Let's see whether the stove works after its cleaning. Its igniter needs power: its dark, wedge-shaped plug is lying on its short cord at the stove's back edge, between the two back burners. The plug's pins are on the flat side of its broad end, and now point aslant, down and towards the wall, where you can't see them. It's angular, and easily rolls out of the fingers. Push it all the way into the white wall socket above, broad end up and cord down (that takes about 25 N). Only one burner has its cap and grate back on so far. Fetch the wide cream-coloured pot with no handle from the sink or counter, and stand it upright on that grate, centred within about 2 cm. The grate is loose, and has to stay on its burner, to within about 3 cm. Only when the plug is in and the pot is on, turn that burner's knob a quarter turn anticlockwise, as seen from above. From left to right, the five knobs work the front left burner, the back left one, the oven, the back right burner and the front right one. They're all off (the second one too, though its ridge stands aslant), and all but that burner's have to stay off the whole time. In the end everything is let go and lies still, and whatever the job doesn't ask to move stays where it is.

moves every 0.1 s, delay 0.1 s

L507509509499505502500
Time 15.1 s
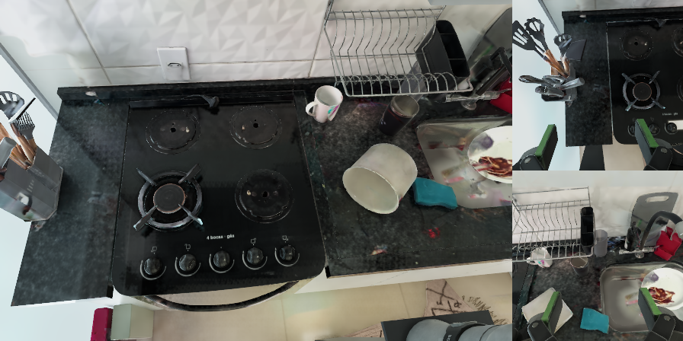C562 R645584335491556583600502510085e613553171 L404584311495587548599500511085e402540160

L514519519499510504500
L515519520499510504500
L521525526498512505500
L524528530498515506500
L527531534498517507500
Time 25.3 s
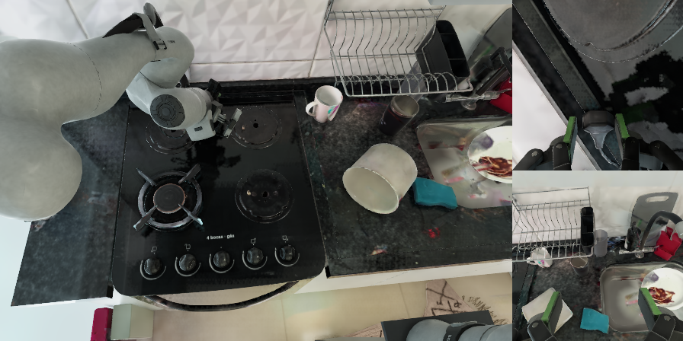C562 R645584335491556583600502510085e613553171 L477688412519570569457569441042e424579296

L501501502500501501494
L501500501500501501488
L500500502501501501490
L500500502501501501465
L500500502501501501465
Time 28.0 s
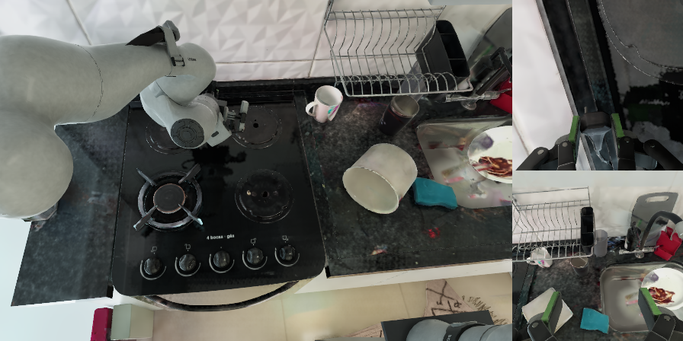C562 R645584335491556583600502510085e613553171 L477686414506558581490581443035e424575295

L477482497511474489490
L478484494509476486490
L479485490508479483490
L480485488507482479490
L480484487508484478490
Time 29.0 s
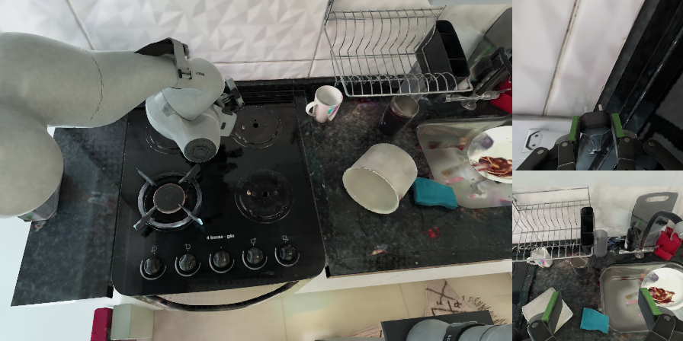C562 R645584335491556583600502510085e613553171 L467679418489541590549581469035e424571294

L483481484509488475490
L484482483509488475490
L485483483509489475490
L485483484509490475490
L485483484509491475490
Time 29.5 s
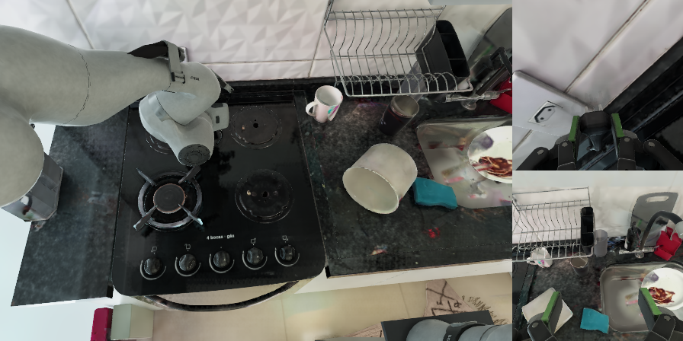C562 R645584335491556583600502510085e613553171 L462675417487535593575565486035e421567294

L484483484509492474490
L484483483509494473490
L484483483509495472490
L485484483509495472490
L486484483509495472490
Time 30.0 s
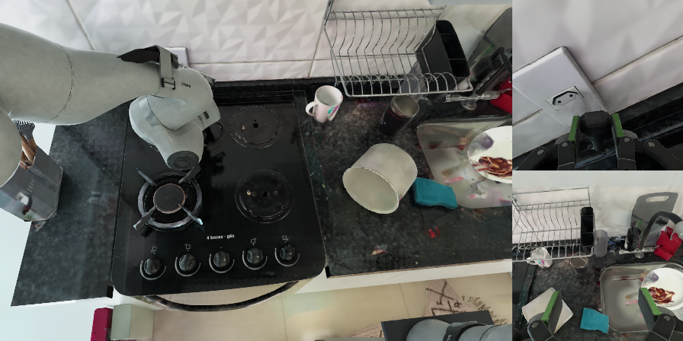C562 R645584335491556583600502510085e613553171 L456672417488529595592539500035e417565294

L488485482509496472490
L490485483509496472490
L491485485509496472490
L494486488507498480490
L498487491504500487490
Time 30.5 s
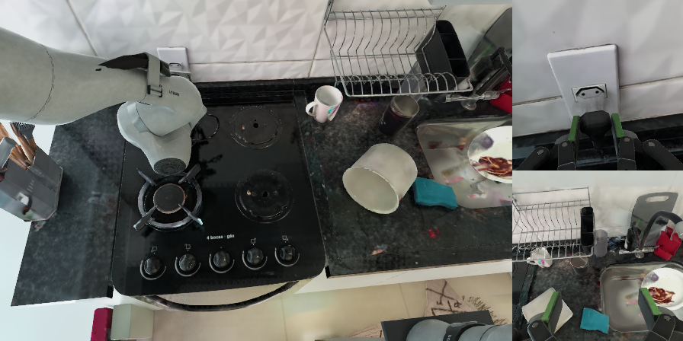C562 R645584335491556583600502510085e613553171 L450670417489523597599509509035e412564295

L501488492503501493490
L504488493502501495490
L505489495502501496490
L506489497502502496490
L506490497502502497490
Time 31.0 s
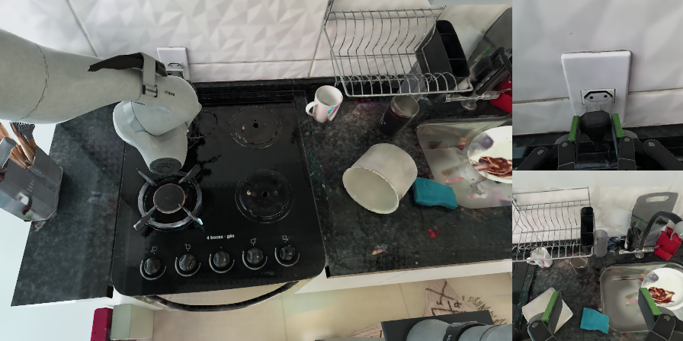C562 R645584335491556583600502510085e613553171 L448669418489522597599502511035e410564295

L506491496501502497490
L506491495501502497490
L506491495501502497490
L506491495501502497490
L506491495501502497490
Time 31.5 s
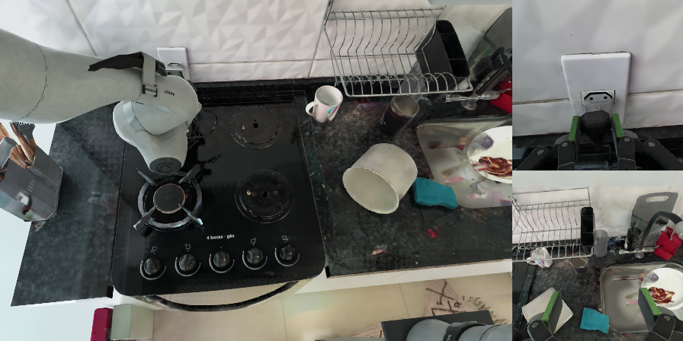C562 R645584335491556583600502510085e613553171 L448669418489522597599502511035e410564295

L504492495501501497490
L502494495
L500495495
L499498495
L499499495
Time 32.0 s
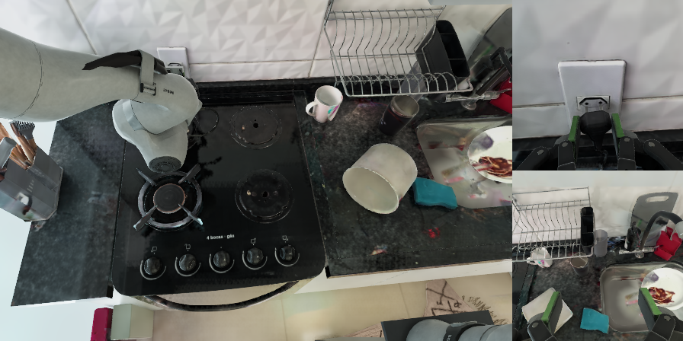C562 R645584335491556583600502510085e613553171 L450667418491521597600499509035e410563295

L499500496
hold
hold
hold
hold
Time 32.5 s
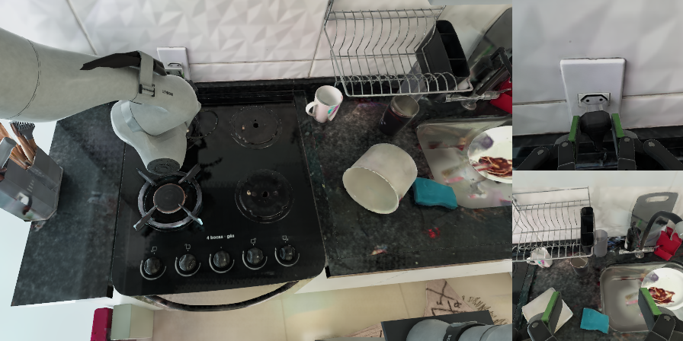C562 R645584335491556583600502510085e613553171 L450667417491521597600499509035e409561294

hold
hold
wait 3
L500501503500502501490
L500501505500504501490
L499501507500505501490
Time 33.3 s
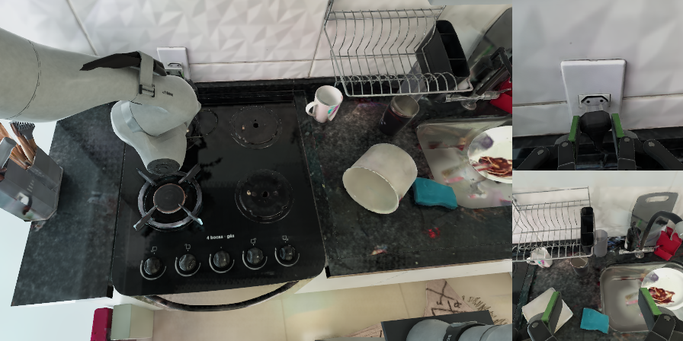C562 R645584335491556583600502510085e613553171 L450666417492521597600499509035e409561294

L498502508500506500490
L498503508499506500490
L498505509499507501490
L499505507498505501490
L500505506498503500490
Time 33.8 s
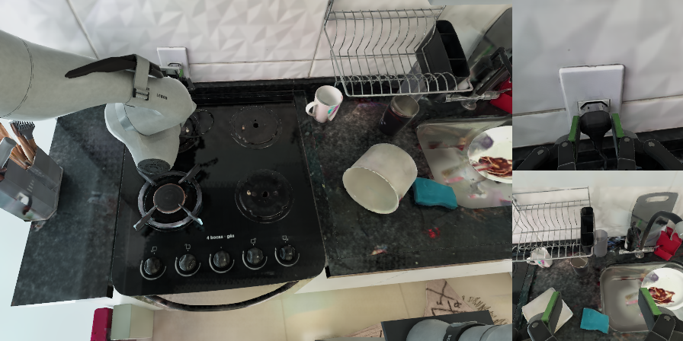C562 R645584335491556583600502510085e613553171 L449665418498518598600500502035e408561295

L501505506
L501504506
L501504506
L501504506
L501504506
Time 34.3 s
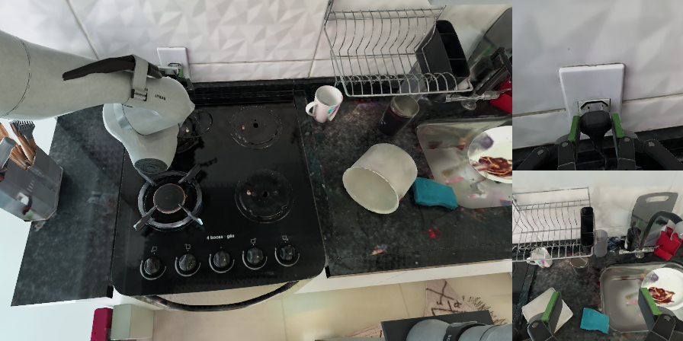C562 R645584335491556583600502510085e613553171 L449666418499519598600500501035e407562295

L501503505
L501502504
L501502503
L500501503
hold
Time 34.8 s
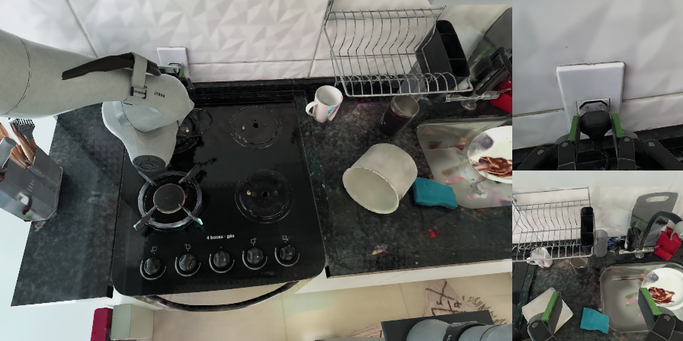C562 R645584335491556583600502510085e613553171 L449666419500520598600500500035e407562295

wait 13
L500500501
L500500505
L499500508
L499500511
L499500514
L498500516
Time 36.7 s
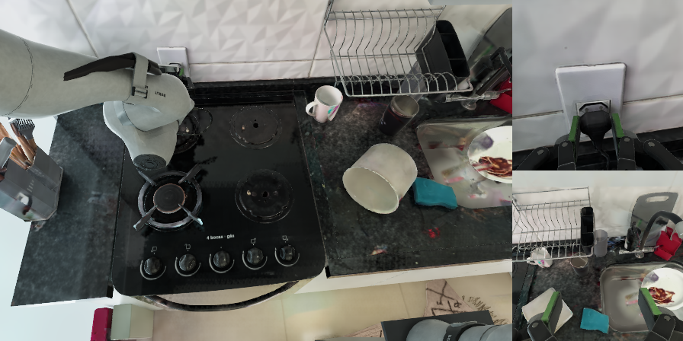C562 R645584335491556583600502510085e613553171 L449666421500520598600500500035e407563295

L498500515
L498500515
L498500514
L498500514
L498500516
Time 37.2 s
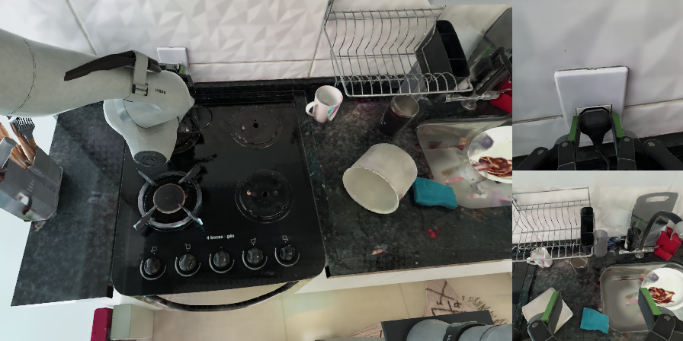C562 R645584335491556583600502510085e613553171 L449666423500520598600500500035e408564296

L498500518
L498500520
L498500521
L497500523
L497500525
L497500526
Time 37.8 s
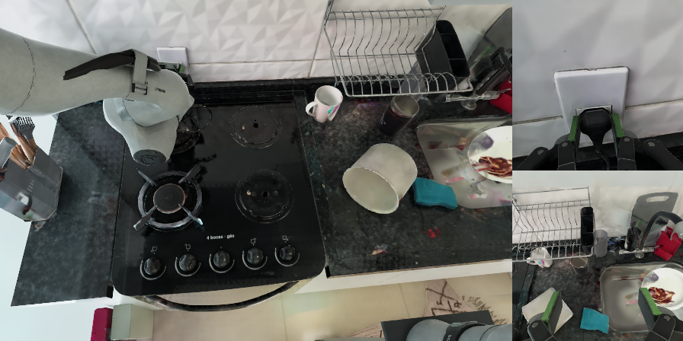C562 R645584335491556583600502510085e613553171 L449666423500520598600500500035e408564296

L497500528
L497500528
L500500500500500500490
hold
L500500499
L499499498
L499498498
L499498498
L499498497
L499498497
L499498496500500500514
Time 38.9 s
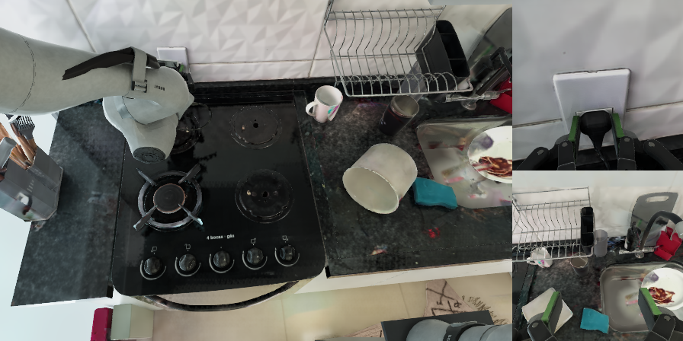C562 R645584335491556583600502510085e613553171 L449667424500521598600500500035e408565296

L499498495500500500505
L500497490500500500516
L500496485500500500511
L501489474501500500510
L502481465
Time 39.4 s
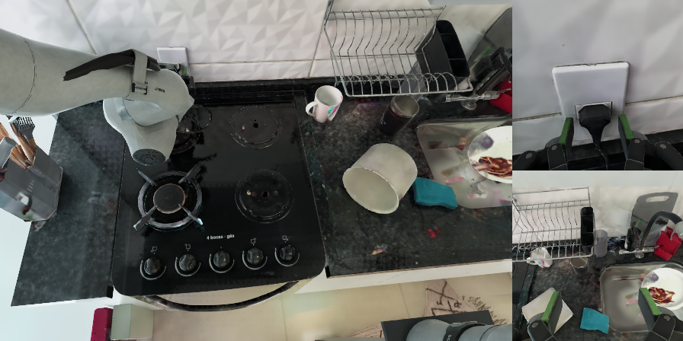C562 R645584335491556583600502510085e613553171 L449668422500522598600500500051e407564296

L504468453494500500500e488449476
L504458444486500500500e484435466
L507454443483499501500
L508455444482500504500
L510460448484501505500
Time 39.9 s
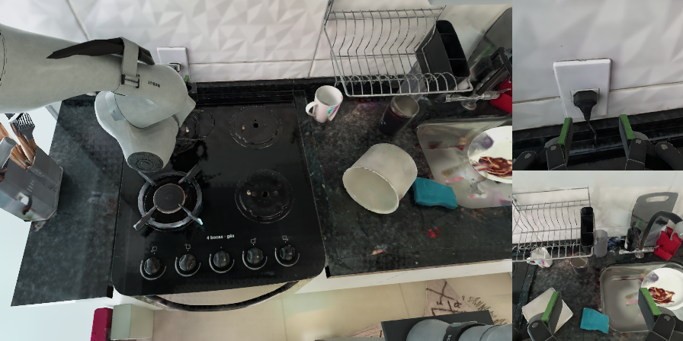C562 R645584335491556583600502510085e613553171 L453661409501532595600498500053e406552290

L519472451491504509500
L526481455497507512500
L529489458501509514500
L534493461503509515500
L535492465505509516500
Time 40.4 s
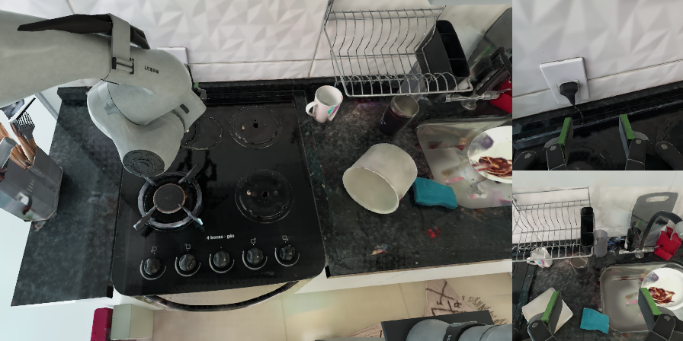C562 R645584335491556583600502510085e613553171 L462654395505541591599507492053e408540281

L537491468506509516500
L527490476505506513500
L527490476505505512494
L528490476505505513494
L533490473506506514500
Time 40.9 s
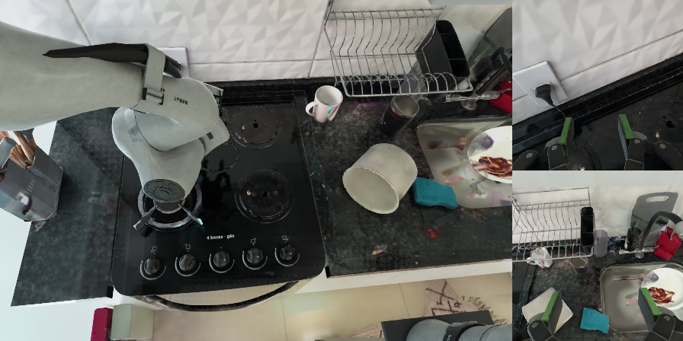C562 R645584335491556583600502510085e613553171 L476654385510537592596521481049e414539278

L526490477505505512500
L528491476505505512500
L529491475506506514500
L532491473506507515500
L536492471507507516500
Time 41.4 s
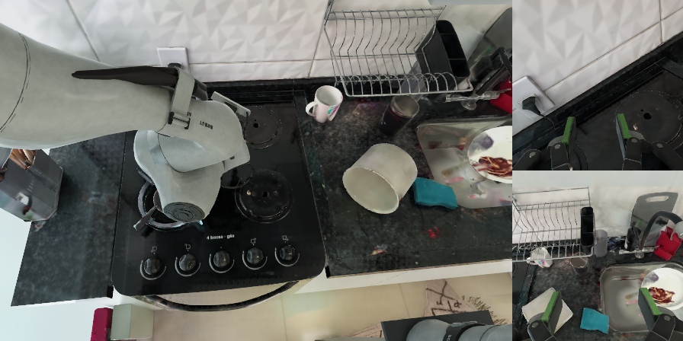C562 R645584335491556583600502510085e613553171 L489653377514533593590535474047e420539276

L538493470507507517500
L538494470507507517500
L527496479505505513500
L526497480505505513500
L527498480505505514500
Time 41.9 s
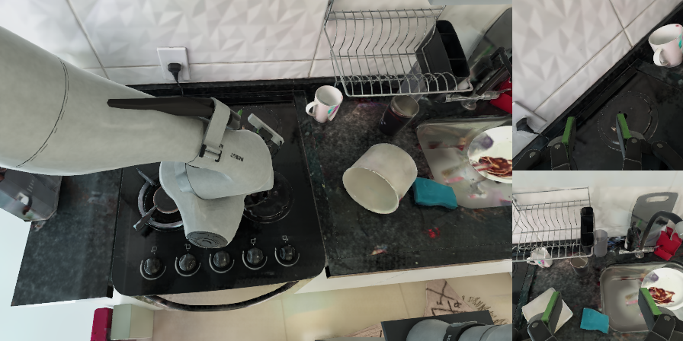C562 R645584335491556583600502510085e613553171 L504651367520529594580550467047e426539273

L532498476506506516500
L528499480505504513500
L531499479505504513500
L533499480505505514500
L538499478506506516500
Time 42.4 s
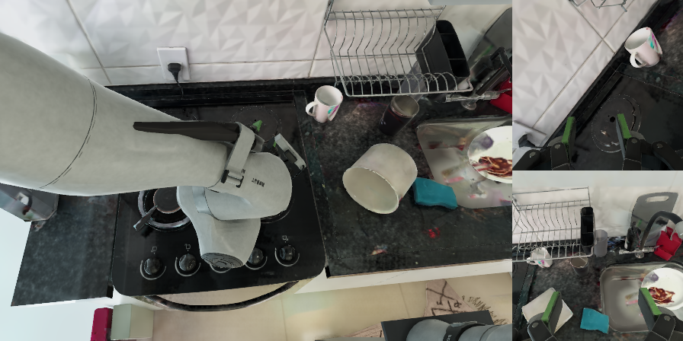C562 R645584335491556583600502510085e613553171 L514651359524527593569563464047e431540271

L530499485505504513500
L532499484505504513500
L534499483505505514500
L538499481506506515500
L542499478506506515500
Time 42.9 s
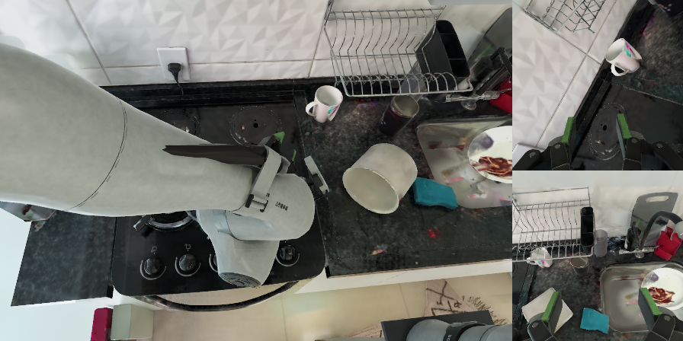C562 R645584335491556583600502510085e613553171 L526651350530526592555574462047e436542270

L544500477506506515500
L544501476506507515500
L534501484505504512500
L533501485505504512500
L535500484505505513500
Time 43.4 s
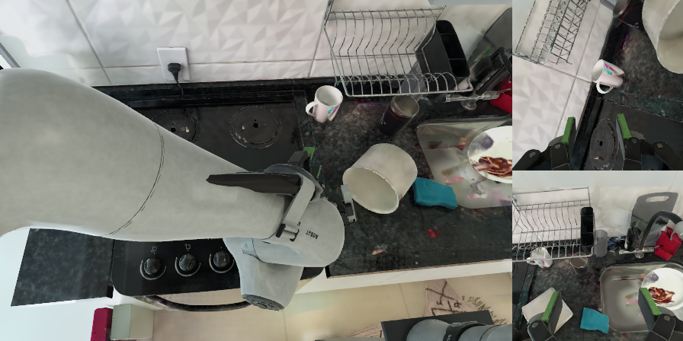C562 R645584335491556583600502510085e613553171 L541651341536525590539584461047e442544267

L539500481505507514500
L533500484504505512500
L535502483504506512500
L537503482504507514500
L541504480504508515500
